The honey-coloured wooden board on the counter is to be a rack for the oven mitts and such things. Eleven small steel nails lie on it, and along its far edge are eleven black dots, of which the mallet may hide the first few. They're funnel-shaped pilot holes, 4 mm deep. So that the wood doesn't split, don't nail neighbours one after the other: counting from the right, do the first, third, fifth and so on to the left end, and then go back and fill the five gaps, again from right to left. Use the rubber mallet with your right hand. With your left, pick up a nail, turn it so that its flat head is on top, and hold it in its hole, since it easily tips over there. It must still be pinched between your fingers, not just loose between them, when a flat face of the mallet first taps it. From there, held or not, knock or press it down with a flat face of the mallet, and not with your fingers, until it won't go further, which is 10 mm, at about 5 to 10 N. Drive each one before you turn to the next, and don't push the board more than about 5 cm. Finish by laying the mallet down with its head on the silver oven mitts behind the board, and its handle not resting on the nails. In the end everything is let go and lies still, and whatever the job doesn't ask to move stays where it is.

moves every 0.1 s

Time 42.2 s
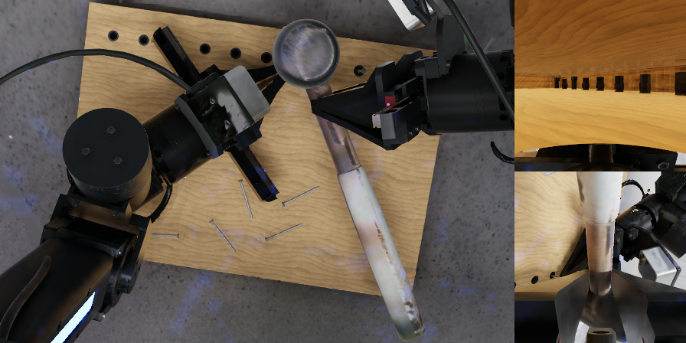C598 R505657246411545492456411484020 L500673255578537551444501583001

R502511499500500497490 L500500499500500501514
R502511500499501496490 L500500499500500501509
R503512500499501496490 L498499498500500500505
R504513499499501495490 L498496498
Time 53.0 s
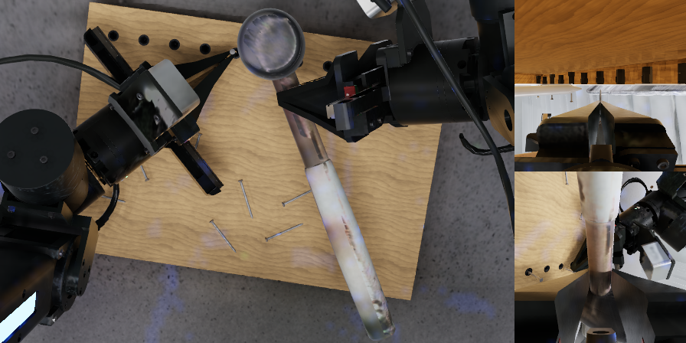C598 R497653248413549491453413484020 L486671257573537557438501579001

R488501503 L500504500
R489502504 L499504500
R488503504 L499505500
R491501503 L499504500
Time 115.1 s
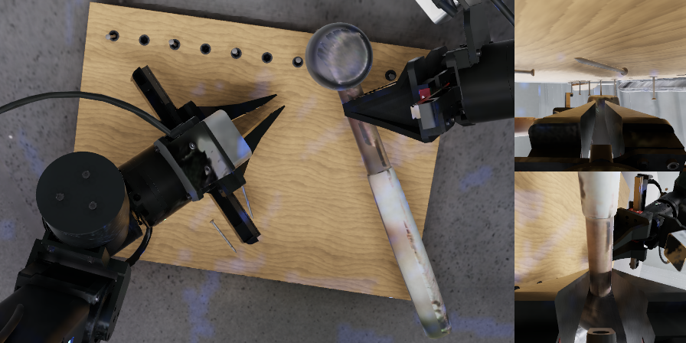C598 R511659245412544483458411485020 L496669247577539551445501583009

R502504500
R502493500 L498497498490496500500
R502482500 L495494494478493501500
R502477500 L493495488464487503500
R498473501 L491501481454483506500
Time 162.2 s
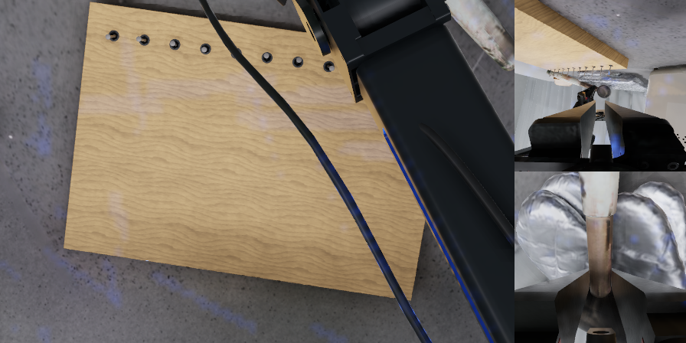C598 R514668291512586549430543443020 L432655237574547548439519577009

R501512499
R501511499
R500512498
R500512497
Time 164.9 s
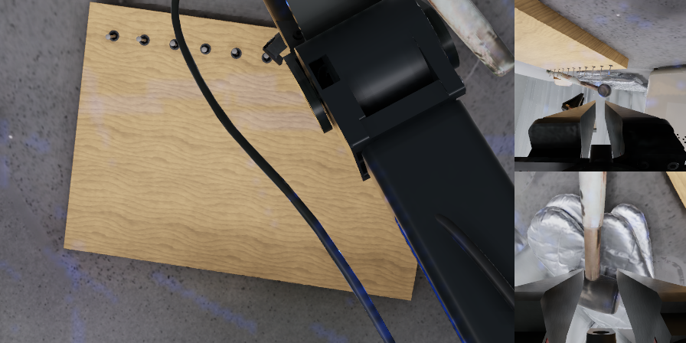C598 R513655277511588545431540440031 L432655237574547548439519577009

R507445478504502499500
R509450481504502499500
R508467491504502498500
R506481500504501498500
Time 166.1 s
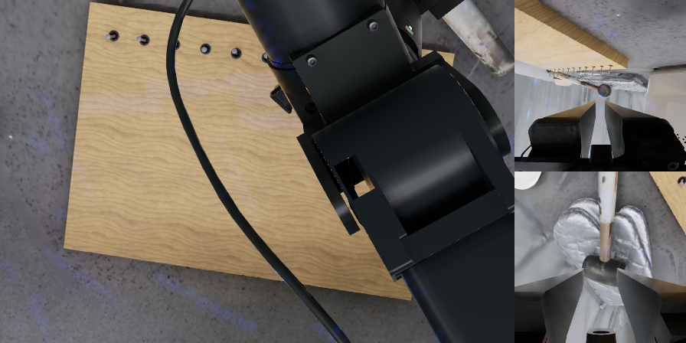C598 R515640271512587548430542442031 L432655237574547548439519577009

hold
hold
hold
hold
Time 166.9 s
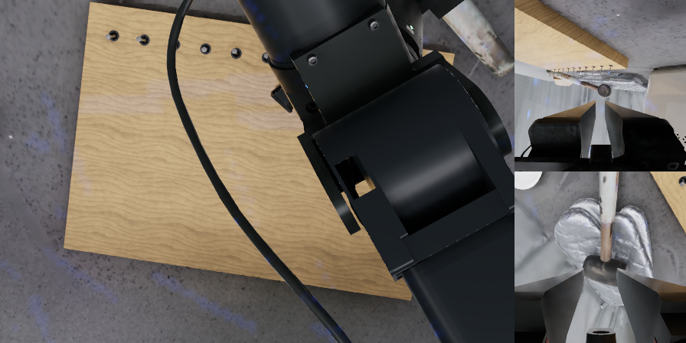C598 R515640271513587548430543442031 L432655237574547548439519577009

hold
hold
hold
hold
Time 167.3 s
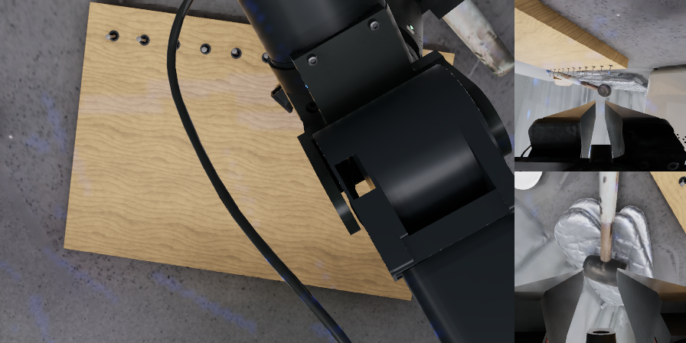C598 R515640271513587548430543442031 L432655237574547548439519577009

done
